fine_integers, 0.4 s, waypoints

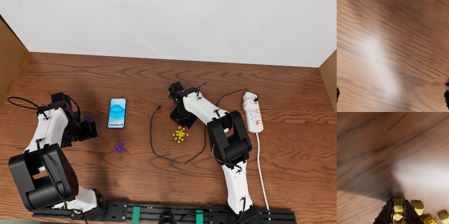R 375 -46 14, -2 0 -100, -53 -85 1, 7. L 250 355 87, -1 -1 -100, 39 -92 0, 95. Camera -13 16 884, 46 0 -89, 5 -100 2
37453,-4604,1441,30174,-8565,-231,694,25042,35511,8659,30739,6183,-202,9453

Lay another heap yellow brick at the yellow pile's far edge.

37453,-4604,1241,30211,-8456,-215,2195,25045,35523,8614,30749,6189,-181,9469
